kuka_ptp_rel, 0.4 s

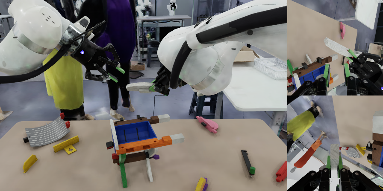R joints 41 1 -8 -120 45 167 82, 607 -39 266, 55 53 -64, -81 16 -56, 15. L joints -22 -3 1 -112 -46 135 -12, 587 83 317, 30 -66 -68, 19 -66 73, 31. Camera -90 -28 567, 90 3 -44, 3 -100 -2

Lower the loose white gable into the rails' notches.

R: GRIP(0.0)
L: PTP_REL {A1 -0.59, A2 -0.27, A3 -2.38, A4 -1.02, A5 5.14, A6 5.63, A7 -21.15}
L: GRIP(30.7)
